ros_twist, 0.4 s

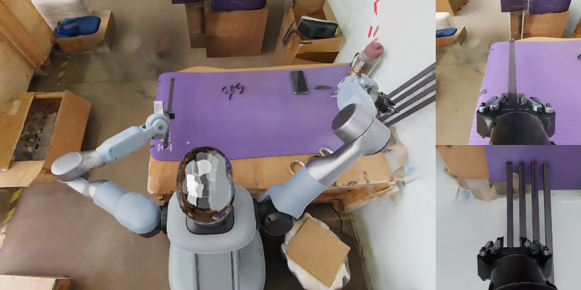R 427 -806 287, 1 -88 -47, 100 1 0, 37. L 601 221 93, 72 2 -69, -2 -100 -5, 21. Camera -147 -27 1111, 46 -1 -89, -4 -100 -1

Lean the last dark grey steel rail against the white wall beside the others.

right_twist: {linear: {x: 0.011, y: 0.135, z: -0.003}, angular: {x: 0.21, y: -0.01, z: 0.06}}
right_gripper: {position: 0.046}
left_twist: {linear: {x: -0.037, y: -0.144, z: 0.026}, angular: {x: -0.07, y: -0.08, z: -0.37}}
left_gripper: {position: 0.001}
